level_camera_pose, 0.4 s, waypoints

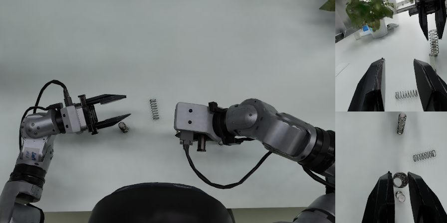R 26 599 113, -67 74 4, 7 1 100, 16. L -90 583 158, 97 -4 24, 24 29 -92, 32. Camera 718, 0 97 24, 100 0 0
R507650278433574504507501600016 L477646289597496524524529408032

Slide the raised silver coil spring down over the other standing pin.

R507650278434575504506501600000 L476650291593536501483547413036
